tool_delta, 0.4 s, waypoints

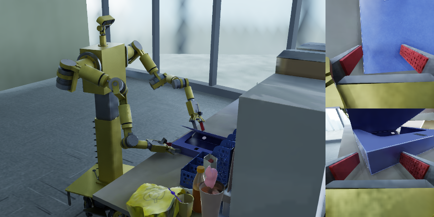R 88 918 1818, 85 30 43, 45 0 -89, 83. L 243 877 1991, 24 76 -60, -61 -36 -70, 82. Base. Camera 941, 0 34 94, 100 0 0

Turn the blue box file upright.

R506506505501502500500 L501488502492503488501 B500500500
